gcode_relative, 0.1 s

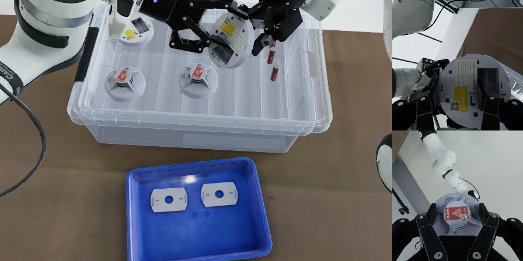R 467 -27 406, -81 58 -14, -56 -68 47, 70. L 470 -16 444, -7 -90 -43, -42 42 -80, 54. Camera 1 13 910, 50 4 -87, 7 -100 -1

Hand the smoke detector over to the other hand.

T1 G91 G1 X1.2 Y-1.1 Z-0.4 A0.0 B0.0 C0.0 S70.0
T2 G91 G1 X0.0 Y0.0 Z0.0 A0.0 B0.0 C0.0 S13.6
